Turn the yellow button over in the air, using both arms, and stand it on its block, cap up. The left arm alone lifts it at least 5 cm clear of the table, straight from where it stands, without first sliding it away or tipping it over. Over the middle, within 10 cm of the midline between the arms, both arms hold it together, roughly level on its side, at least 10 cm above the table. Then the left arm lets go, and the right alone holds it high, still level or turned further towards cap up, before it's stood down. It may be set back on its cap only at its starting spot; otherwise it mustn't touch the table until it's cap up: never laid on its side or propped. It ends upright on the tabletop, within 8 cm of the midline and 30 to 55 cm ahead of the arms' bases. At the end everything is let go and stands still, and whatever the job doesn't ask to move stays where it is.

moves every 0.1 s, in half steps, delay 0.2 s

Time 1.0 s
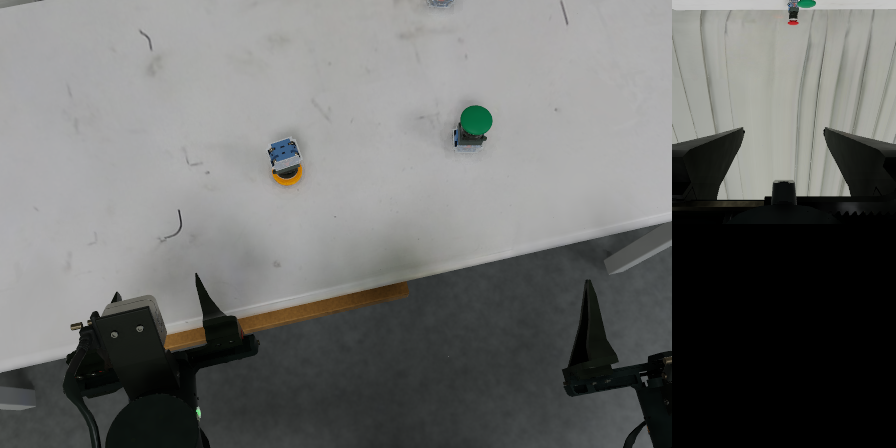C572 R567642284483502598402501483084 L459654286480536591403504477076

L534514555485496494500
L537516554485496494500
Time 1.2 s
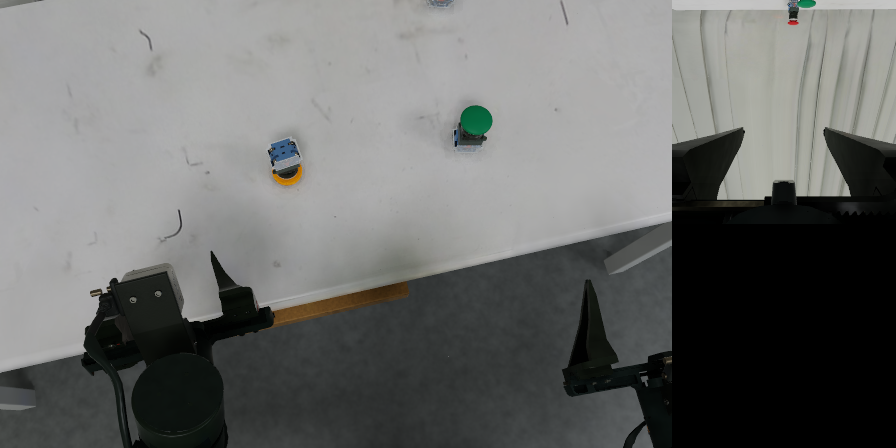C572 R567642284483502598402501483084 L462656292480542589403504476076

L538518558484496496500
L534520555484498496500
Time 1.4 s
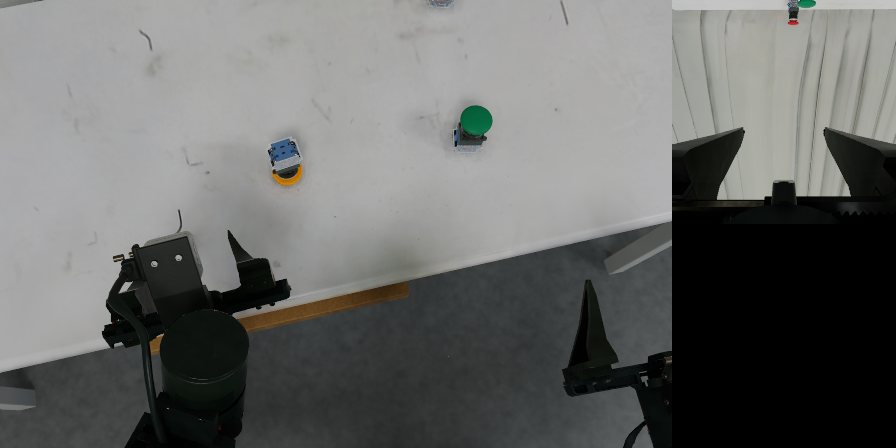C572 R567642284483502598402501483084 L466657297480546586403505475076

L535522553482498496500
L538526556481498495500
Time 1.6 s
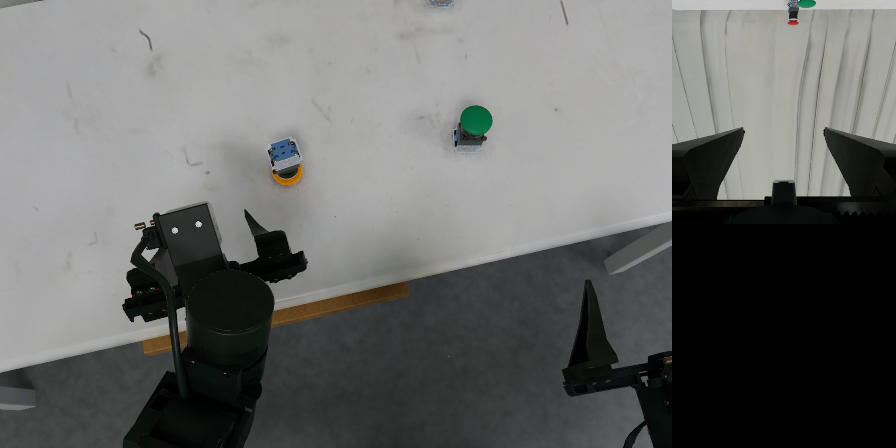C572 R567642284483502598402501483084 L469659303480551584404504474076

L535524545482498496500
L533528543481498495500
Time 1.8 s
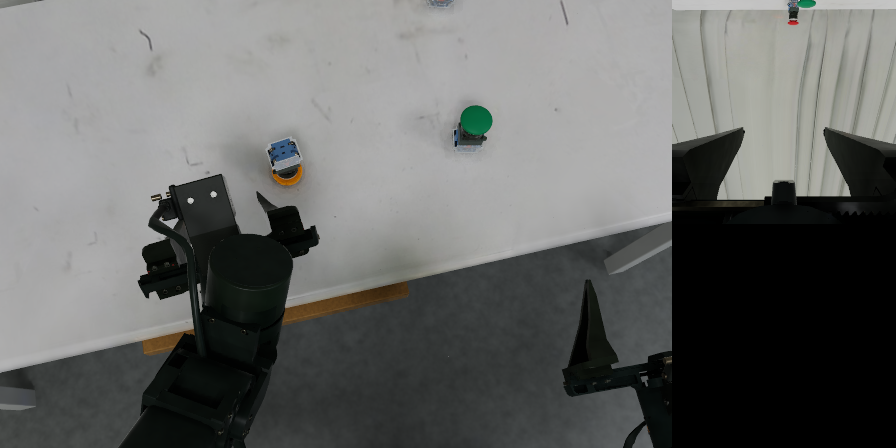C572 R567642284483502598402501483084 L472661309480556580404504473076

L538532550477498495500
L527526533482500496500
